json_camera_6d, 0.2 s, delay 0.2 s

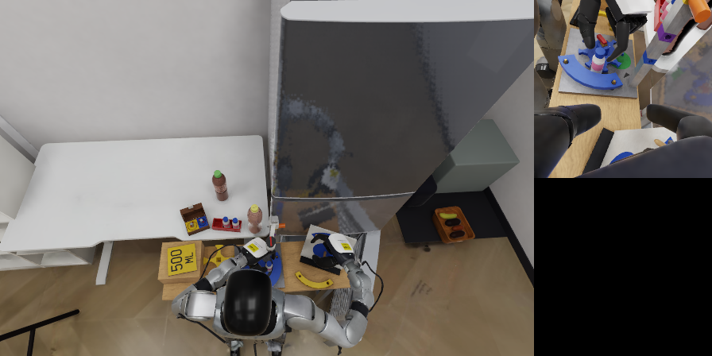R 192 288 1182, -75 21 63, -3 -96 27, 45, tips -19 92 191, -20 151 198, -18 100 111, -38 101 108, -57 105 101. L 9 370 1264, 49 63 60, 57 -75 32, 43, tips 10 93 193, 11 152 198, 12 102 112, 31 108 109, 50 113 101. Camera 1278, 2 -53 -85
{"right": {"position": [0.192, 0.288, 1.182], "rotation": [-0.666, -0.183, -0.723, -0.034, -0.961, 0.274], "gripper": 0.045, "thumb": [-0.019, 0.092, 0.191], "index": [-0.020, 0.151, 0.198], "middle": [-0.018, 0.100, 0.111], "ring": [-0.038, 0.101, 0.108], "little": [-0.057, 0.105, 0.101]}, "left": {"position": [0.009, 0.370, 1.264], "rotation": [-0.655, -0.188, 0.732, 0.573, -0.755, 0.319], "gripper": 0.043, "thumb": [0.010, 0.093, 0.193], "index": [0.011, 0.152, 0.198], "middle": [0.012, 0.102, 0.112], "ring": [0.031, 0.108, 0.109], "little": [0.050, 0.113, 0.101]}}

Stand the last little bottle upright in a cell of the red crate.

{"right": {"position": [0.192, 0.288, 1.182], "rotation": [-0.666, -0.182, -0.723, -0.034, -0.961, 0.274], "gripper": 0.050, "thumb": [-0.019, 0.093, 0.191], "index": [-0.020, 0.151, 0.198], "middle": [-0.018, 0.100, 0.111], "ring": [-0.038, 0.101, 0.107], "little": [-0.057, 0.105, 0.101]}, "left": {"position": [0.010, 0.377, 1.270], "rotation": [-0.658, -0.185, 0.730, 0.572, -0.753, 0.325], "gripper": 0.052, "thumb": [0.010, 0.093, 0.193], "index": [0.012, 0.152, 0.198], "middle": [0.012, 0.102, 0.112], "ring": [0.031, 0.108, 0.109], "little": [0.050, 0.113, 0.101]}}
